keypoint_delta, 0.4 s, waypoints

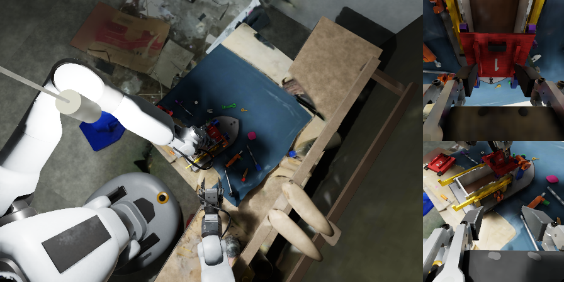R 3 953 -39, 0 63 78, 100 -1 1, 59. L 4 1001 164, 30 92 25, -59 -2 81, 55. Camera 1087, 0 99 13, 100 0 0

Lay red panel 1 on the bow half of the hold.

R500500500495500500504500500 L499507498525502466477499532
